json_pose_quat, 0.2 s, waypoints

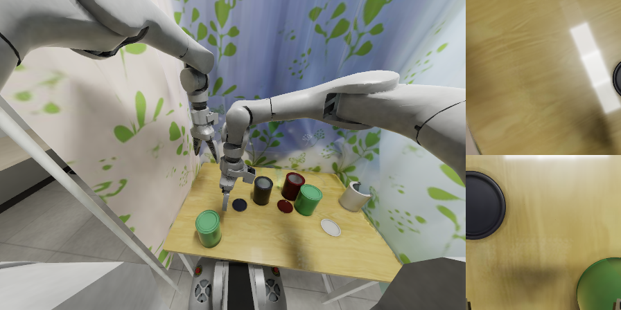R 275 52 168, 1 12 -99, -99 15 1, 94. L 417 149 304, 0 0 -100, -50 -87 0, 119. Base. Camera -114 26 696, 81 -1 -58, -1 -100 0
{"right": {"position": [0.275, 0.052, 0.168], "rotation": [0.044, -0.649, 0.758, 0.043], "gripper": 0.094}, "left": {"position": [0.417, 0.149, 0.304], "rotation": [0.000, -0.966, 0.259, 0.000], "gripper": 0.119}, "base": [0.000, 0.000, 0.000]}

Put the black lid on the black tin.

{"right": {"position": [0.322, 0.013, 0.113], "rotation": [0.019, -0.699, 0.715, 0.019], "gripper": 0.096}, "left": {"position": [0.418, 0.149, 0.304], "rotation": [0.002, -0.966, 0.258, 0.002]}}
